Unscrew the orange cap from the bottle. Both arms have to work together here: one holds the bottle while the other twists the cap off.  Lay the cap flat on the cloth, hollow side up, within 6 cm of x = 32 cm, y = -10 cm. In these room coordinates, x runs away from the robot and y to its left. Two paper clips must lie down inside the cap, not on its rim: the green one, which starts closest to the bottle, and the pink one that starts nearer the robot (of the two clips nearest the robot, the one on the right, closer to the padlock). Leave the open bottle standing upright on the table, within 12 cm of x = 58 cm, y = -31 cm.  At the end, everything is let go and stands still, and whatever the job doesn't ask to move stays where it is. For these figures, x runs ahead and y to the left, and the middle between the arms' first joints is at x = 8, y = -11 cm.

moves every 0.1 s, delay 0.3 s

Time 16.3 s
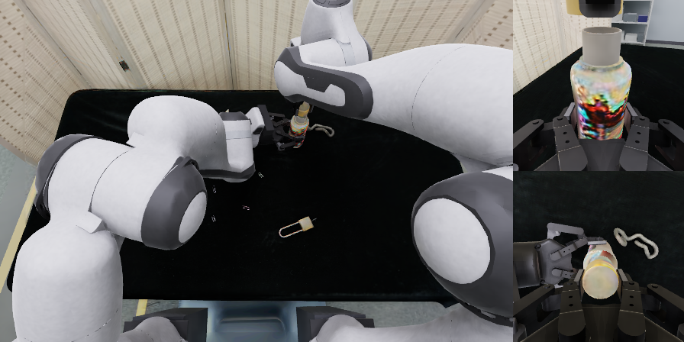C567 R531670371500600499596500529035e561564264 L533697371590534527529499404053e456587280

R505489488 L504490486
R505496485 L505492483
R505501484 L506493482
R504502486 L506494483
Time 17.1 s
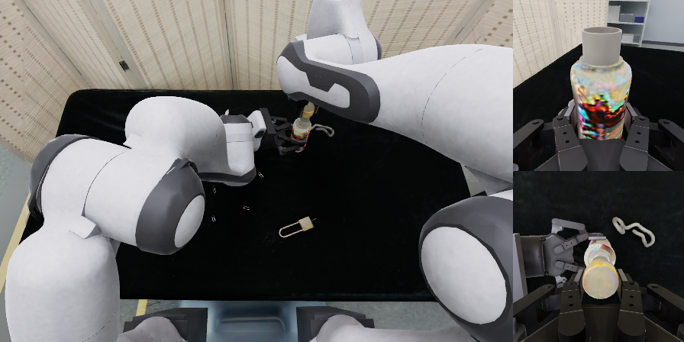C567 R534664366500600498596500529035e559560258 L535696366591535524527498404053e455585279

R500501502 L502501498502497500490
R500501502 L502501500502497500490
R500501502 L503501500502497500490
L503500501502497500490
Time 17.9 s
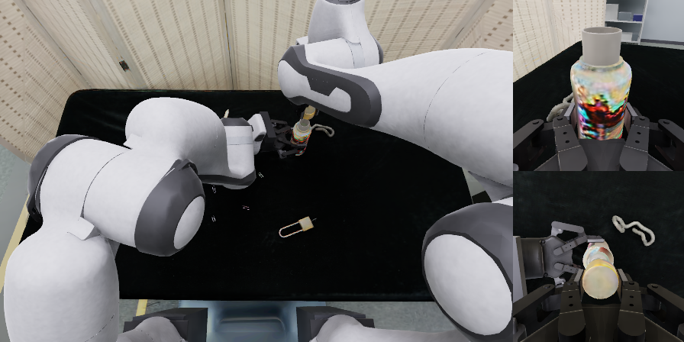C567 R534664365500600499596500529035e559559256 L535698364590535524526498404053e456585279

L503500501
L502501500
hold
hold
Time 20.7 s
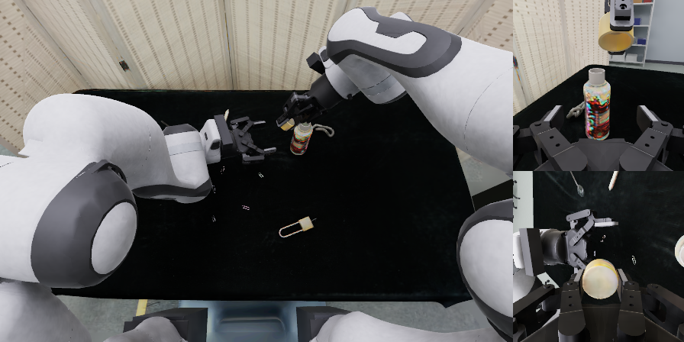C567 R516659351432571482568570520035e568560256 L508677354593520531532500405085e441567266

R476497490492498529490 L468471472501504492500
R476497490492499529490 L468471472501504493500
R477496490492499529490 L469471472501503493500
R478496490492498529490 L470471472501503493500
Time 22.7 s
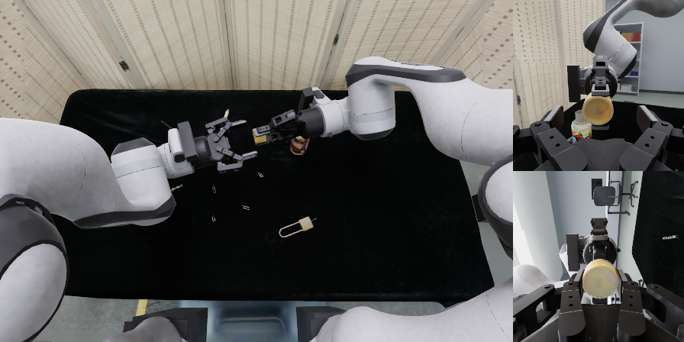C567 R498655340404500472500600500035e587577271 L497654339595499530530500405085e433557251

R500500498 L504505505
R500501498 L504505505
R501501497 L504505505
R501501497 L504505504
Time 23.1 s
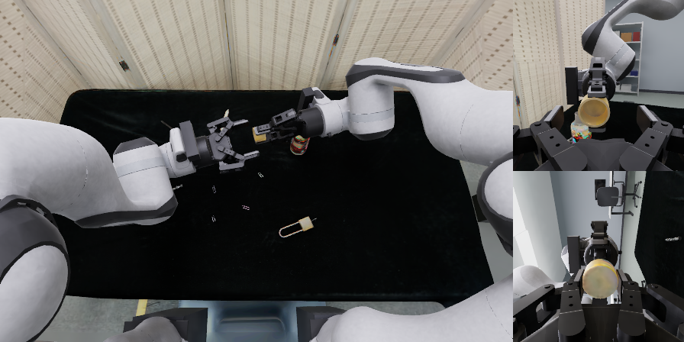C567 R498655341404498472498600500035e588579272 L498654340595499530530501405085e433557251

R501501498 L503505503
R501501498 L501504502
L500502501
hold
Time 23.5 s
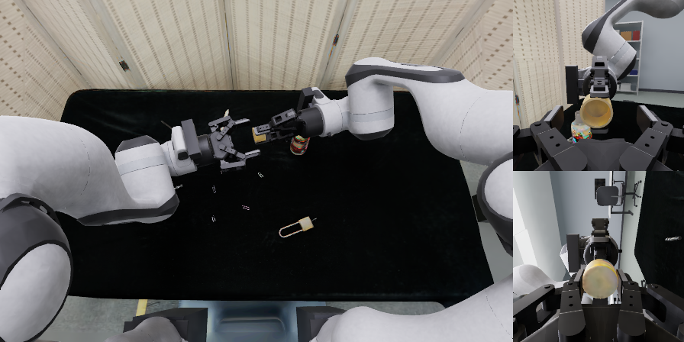C567 R498655341404499472499600500035e588579272 L498655341596500529529500404085e433557252

L499498499
L499498498
L499498498
L499498498
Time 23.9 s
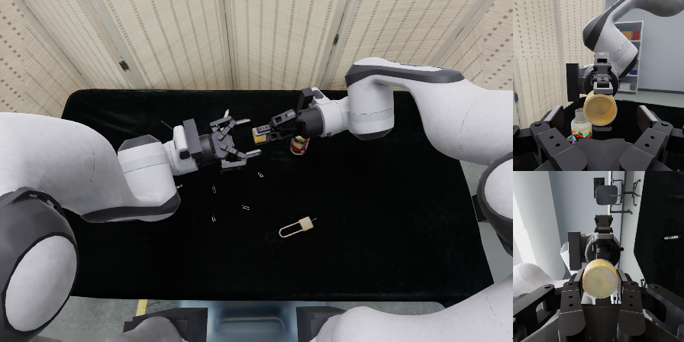C567 R498656341404499471499600500035e588579272 L499656341596500529529499404085e434558253

L499498498
L499498498
L499498498
L499498498
L499498498
L499498498
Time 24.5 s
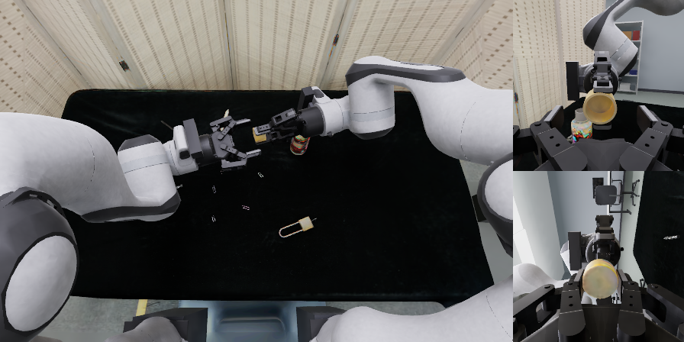C567 R498655341404500471500600500035e587578272 L499656341596500529529499404085e434558253

L499498498
L499498498
L499498498
L499499498
L499499498
L499500498
L499500498500501500460
L499501497500501500460
L499500498500500500460
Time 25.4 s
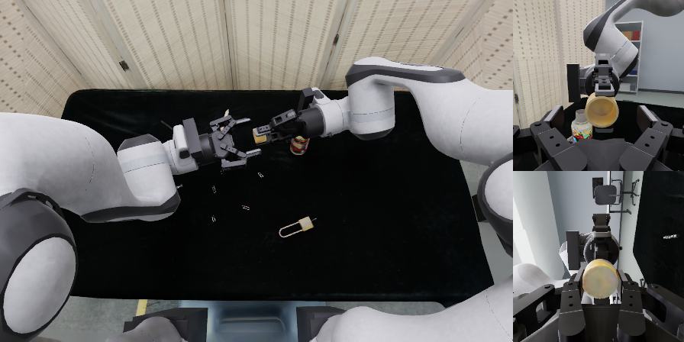C567 R498656341404500471500600500035e587578272 L499655342596500529529499404085e434558253

L499500499500500500460
L498500499500500500460
L499500500500500500460
L499500500500500500464
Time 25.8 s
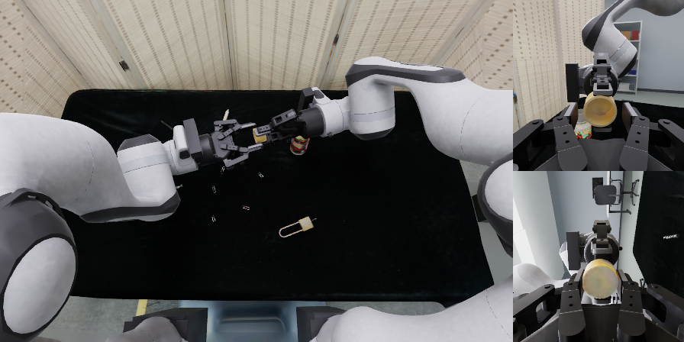C567 R498656341404500471500600500035e587578271 L499655341596500528528499404047e434558253

L499499500500500500464
L499499500500500500464
hold
hold
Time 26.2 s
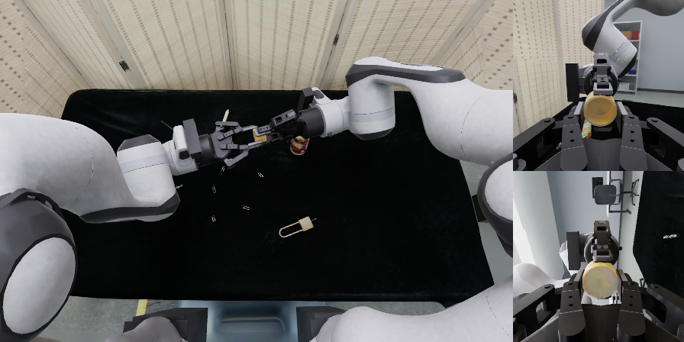C567 R498656340404500471500600500035e587578271 L499656341596500528528499404036e434558253

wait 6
R500500501500501500534
R500500501500501500534
R500500501500501500534
R500500501500501501527
R500499500500500501515 L501502500
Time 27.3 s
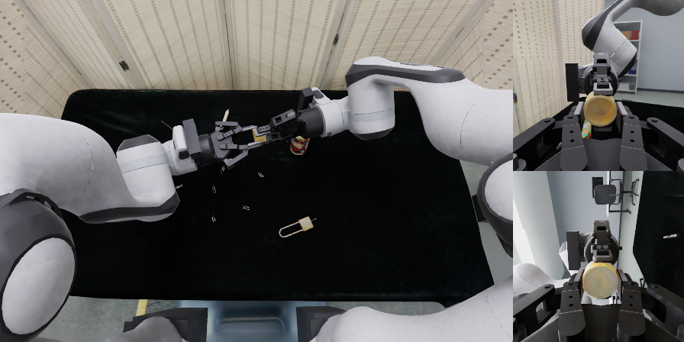C567 R498656340404500471500600500035e587578271 L499655341596500528528499404036e433558253

L502504499
L502504500
L503503500
L503503501
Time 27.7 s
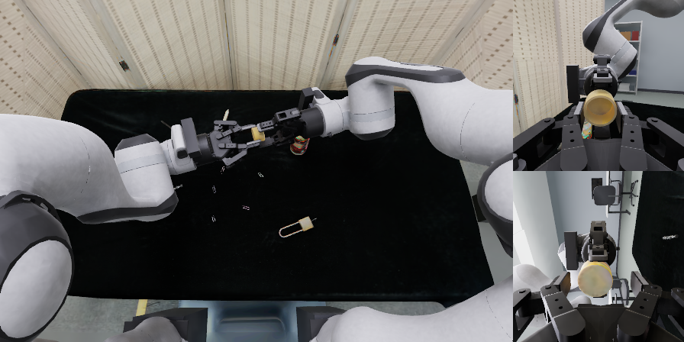C567 R498656341404501471501600500070e587578271 L498655341596500529529499404036e433557252

L503502501
L503502501
L503502501
L503502501
R501499500 L501502501
R502499500 L500502501
R511499503 L494503499
R520499505 L488504496500500502490
R529497508 L486510488499501508490
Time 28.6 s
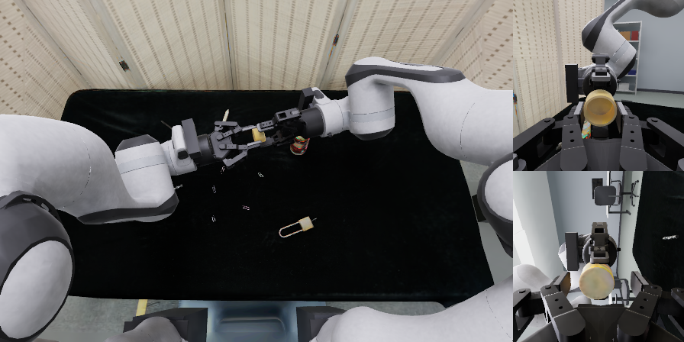C567 R498656341404500472500600500070e587578271 L498655341596500528528499404036e433557252

R535495510 L484515481499501514490
R536494510 L486518475499502520490
R535493509 L490517469499502524490
R533493508500497498500 L494515465498503526490
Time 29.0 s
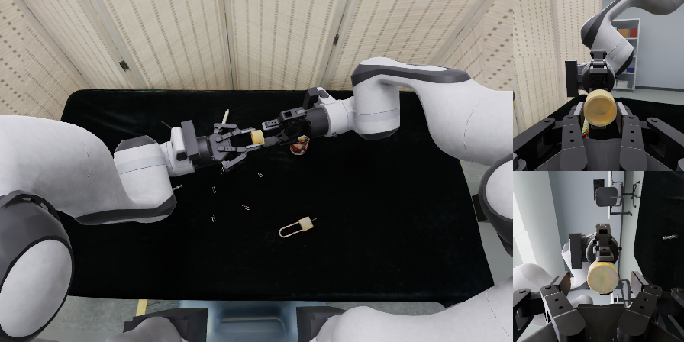C567 R502655342404499473499600499070e588578271 L497657339596504527527499404036e433557251

R532493508499497498500 L497515463498503526490
R531493508498497497500 L498515462498503526490
R532493508498497497500 L497516463498502526490
R532494508498497497500 L496518463498502527490
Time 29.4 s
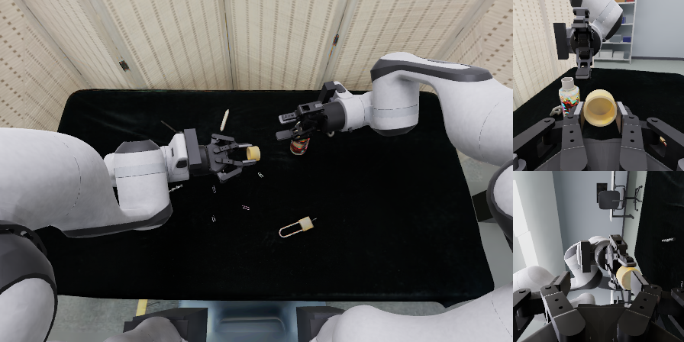C567 R512652345403498474497600502070e591579270 L495666331594527523523503403036e434554245

R533494508497497497500 L495518464498502527490
R533494508497497498500 L494518464498503527490
R533495508497497498500 L494518465498503526490
R532496508497497498500 L493518466498502526490
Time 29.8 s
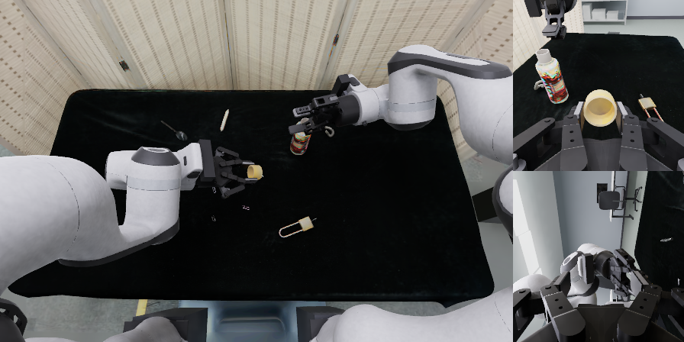C567 R519649347403498474498600502070e592579269 L495672322585548519519505402036e435551235

R531497508497497498500 L493519466498502526490
R524500507497497498500 L493519466499502526490
R517503506497497499500 L494519467499502526490
R510506504497497499500 L493519467500502526490
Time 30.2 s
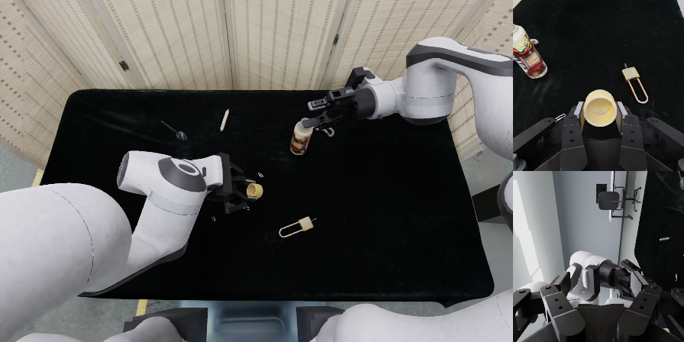C567 R529645350403499474498600502070e594579268 L495680311567573511512505401036e437550227

R506507503497497499500 L493518468500502526490
R505508502496497499500 L493518469500502526490
R505507502497497499500 L493519470500501525490
R505507502497497499500 L493519471501501525490
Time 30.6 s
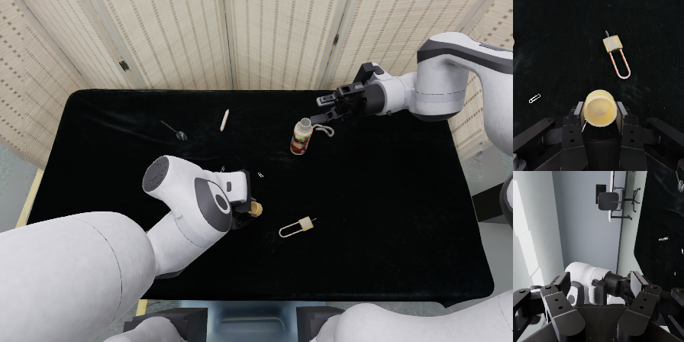C567 R533644351403500474499600503070e595579268 L495686302548587506506503400036e439550225

R504505503497497499500 L491521472501501525490
R503503503 L491524479501501521490
R501501503 L493527483500500517490
L495522491499499510490
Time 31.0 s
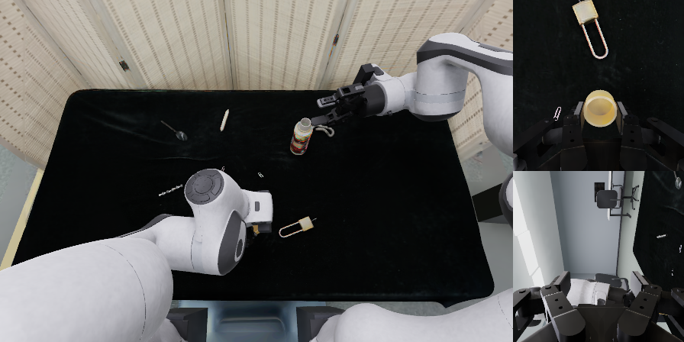C567 R534645351404500473500600502070e595580268 L495693291522598501501500400036e442550223

L498523497498498504490
R499499498 L501522502
R499499498 L504521505
R500499498 L506517506
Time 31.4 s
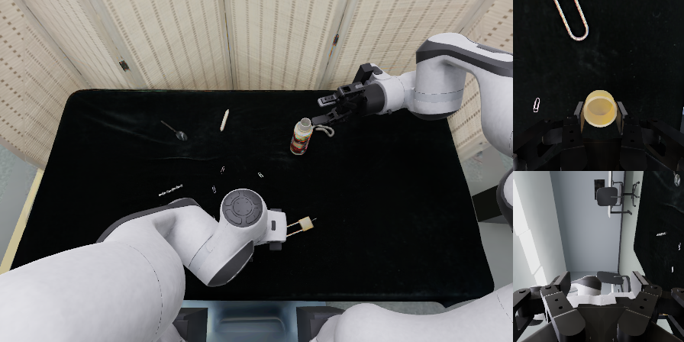C567 R534646352404499471500600499070e597583270 L493700283500600501498501400036e444551226

R500499498 L507514506499498498490
R500500498 L506512508500498498490
R500500498 L506509509500498498490
R500500498 L506508509500497498490
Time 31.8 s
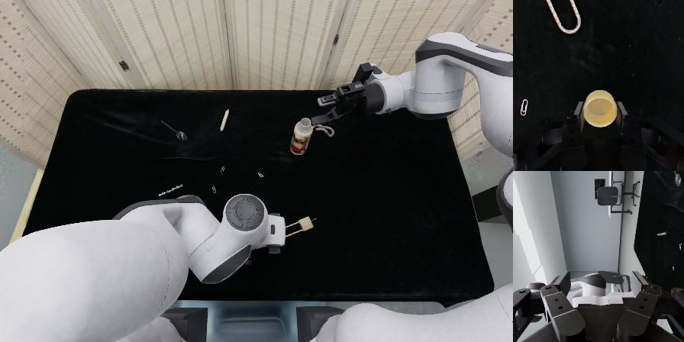C567 R534646352404499471499600499070e597584270 L492705282498600500498500400036e445552232

R500499498 L506508508500498498490
R500499498 L507508507501498497490
R500499498 L507508506501498497490
R500500498 L508508505500498497490
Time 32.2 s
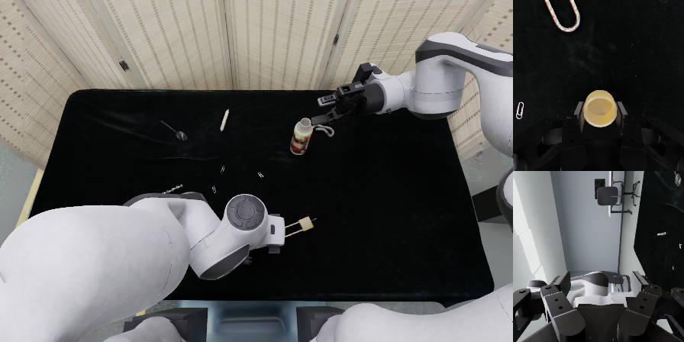C567 R534646352404499471499600499070e597584270 L492707282498600499497499400036e445553237

R500500498 L507508504500498498490
R500501498 L508507505
R500501498 L508506505
L509505506500498498490
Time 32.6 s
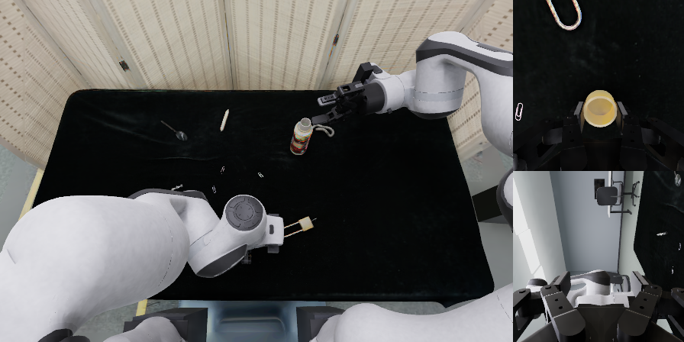C567 R534645352404500471500600500070e597583270 L491709282498600500498500400036e445554240

L509504505500498498490
L508504505500498498490
L508504505500498498490
L508504505500498498490
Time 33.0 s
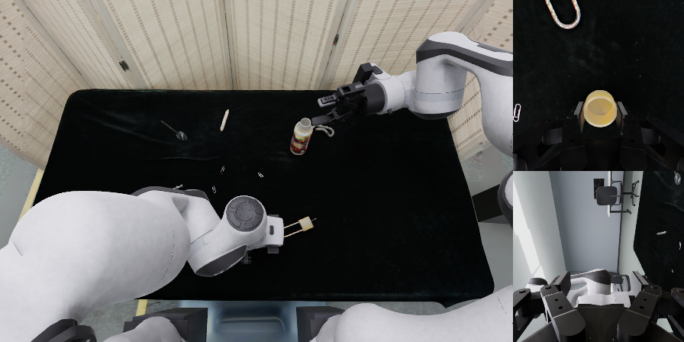C567 R534645351404500471500600499070e597583269 L491710282498600500497500400036e445554241

L507504504500498498490
L507504503
L505504502
L505504502
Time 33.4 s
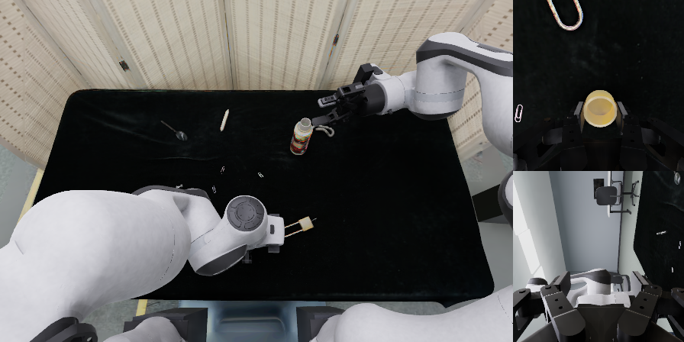C567 R534646351404500471500600499070e597583269 L492710283498600500498500400036e445554241

L505504501
L504503501499499498540
L503503501499499498540
L502501500499499498540
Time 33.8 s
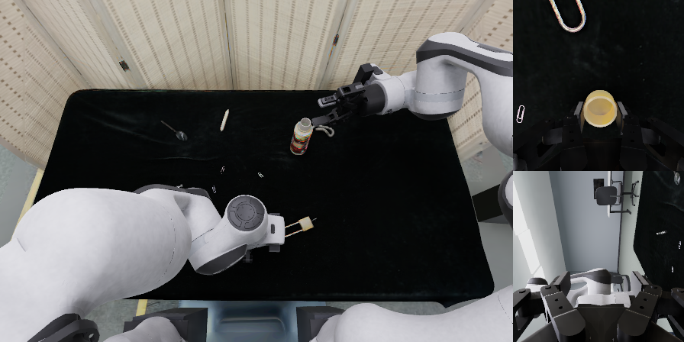C567 R534646351404500471500600499070e597583269 L492710283498600501499501400036e445555242

L500499500499499499540
L499492501499499499528
L499486501500499499516
L498479502
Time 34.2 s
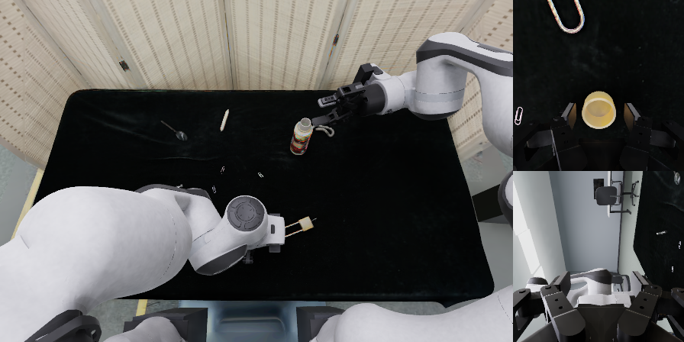C567 R534646351404500471500600499070e597583269 L493711283499600500499500400063e445555242

L496472503
L492471511502504501500
L489471518502507502500
L487479531502512502500
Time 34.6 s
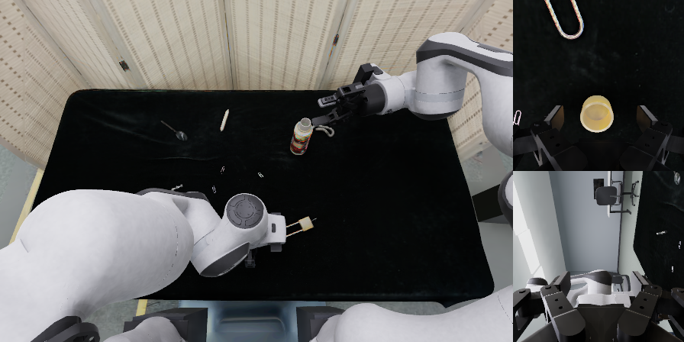C567 R534646351404500471500600499070e597583269 L494709283501600498500498400085e445554241

L487487540501515501500
L489493539500514501500
L489499543500516501500
L491503542499517501500
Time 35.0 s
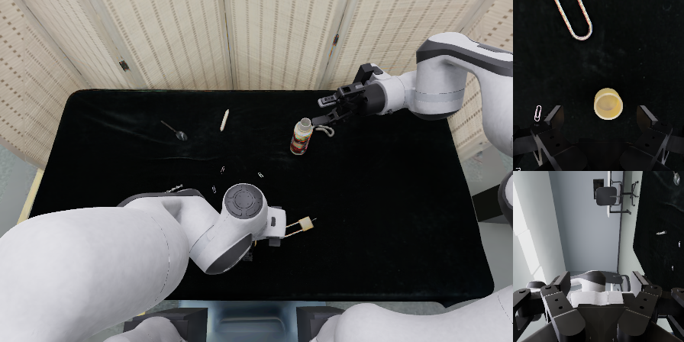C567 R534646351404500471500600499070e597583269 L493703288500600500492500400085e444552236

L493505539498516500500
L494508534498512500500
L495509529498509500500
L496509524498507501500
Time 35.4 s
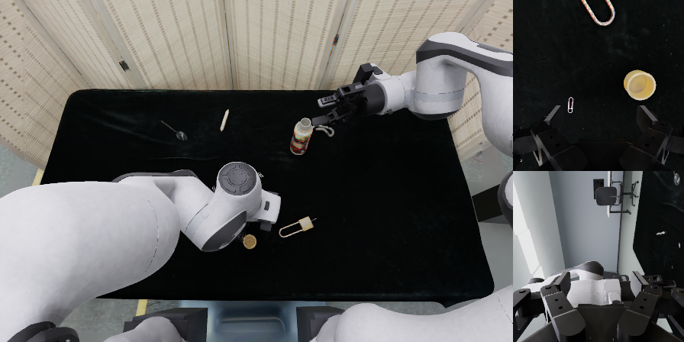C567 R534646351404500471500600500070e597583269 L490702300500600502476502403085e443553240

L497507520499506501500
L498504515499504501500
L498503511499503501500
L497503509
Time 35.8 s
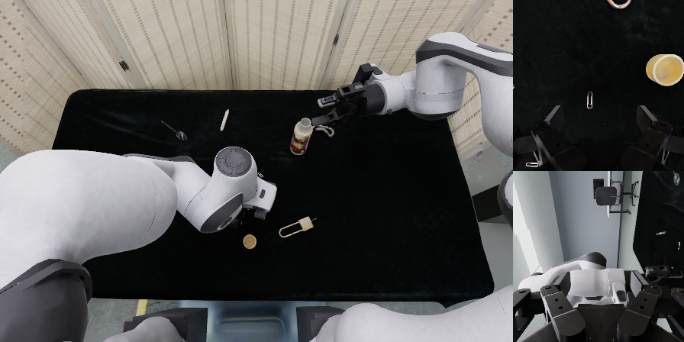C567 R534646351404500471500600500070e597583269 L488705308500600501468501405085e441556248

L497504509
L497505509
L498503507
L499503505
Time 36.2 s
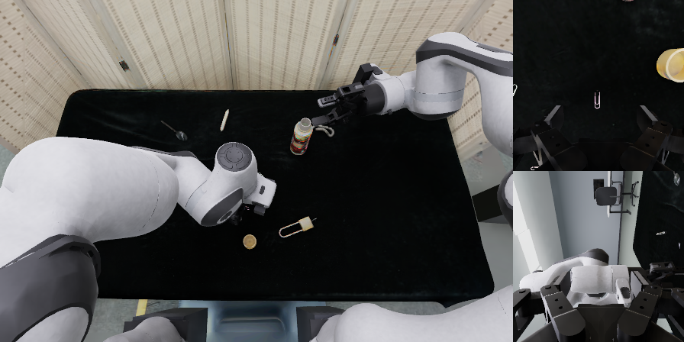C567 R534646351404500471500600500070e597583269 L488707310500600500467500406085e441558252

L500503504
L501501504
L501499504
L502498504
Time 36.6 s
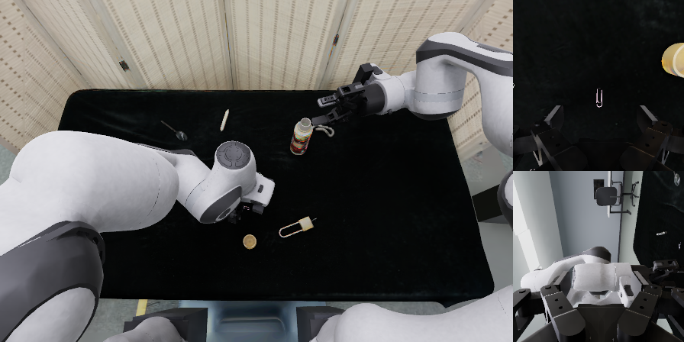C567 R534646351404500471500600500070e597583269 L487709311500600499466499406085e441559254

L502497504
L502496503
L502496503
L502497503
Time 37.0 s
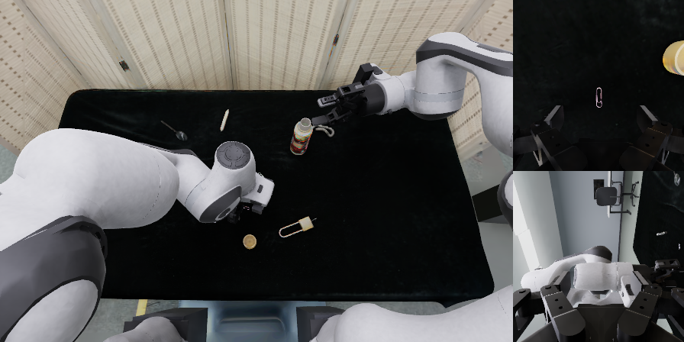C567 R534646351404500471500600500070e597583269 L487710311500600499466499406085e441560255

L501497502
L500498501
hold
hold
hold
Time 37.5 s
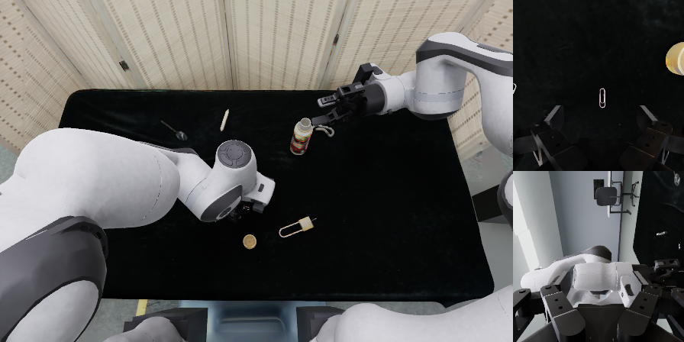C567 R534646351404500471500600500070e597583269 L487710312500600499465499406085e441560255

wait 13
L499500498
L499500498
L500501497500500500460
L501502497500500500460
L503503496500500500460
L504504496500501500460
L505505496500501499472
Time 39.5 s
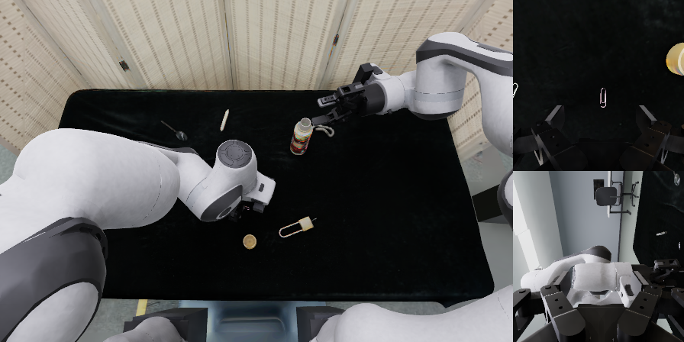C567 R534646351404500471500600500070e597583269 L488709313500600500465500406075e441560255

L505505496500500499482
L504506497
L503507499
L503507499
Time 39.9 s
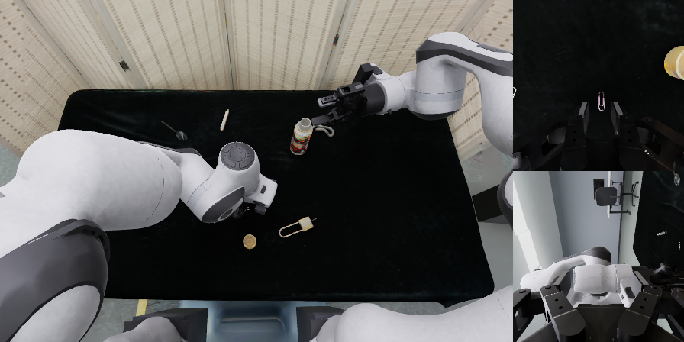C567 R534646351404500471500600500070e597583269 L489709312499600500465500406028e442560255

L502507500
L503508500
L503509500
L504509500
